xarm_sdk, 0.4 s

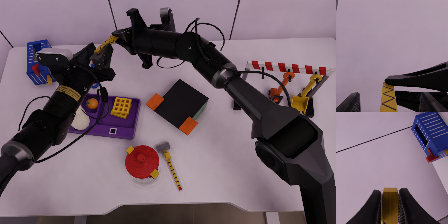R 479 135 290, 49 80 -36, -41 -15 -90, 12. L 422 175 314, 93 -35 -9, -31 -90 29, 43. Camera -6 7 850, 44 2 -90, -1 -100 -3
right.set_servo_cartesian([479.1, 135.5, 290.2, -111.6, 14.8, -37.1])
right.set_gripper_position(98)
left.set_servo_cartesian([421.6, 174.6, 314.0, 108.0, -72.3, 52.1])
left.set_gripper_position(368)

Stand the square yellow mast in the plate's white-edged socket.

right.set_servo_cartesian([478.9, 134.3, 293.0, -111.0, 15.0, -37.5])
right.set_gripper_position(0)
left.set_servo_cartesian([422.9, 173.8, 314.4, 107.6, -72.8, 52.4])
left.set_gripper_position(0)
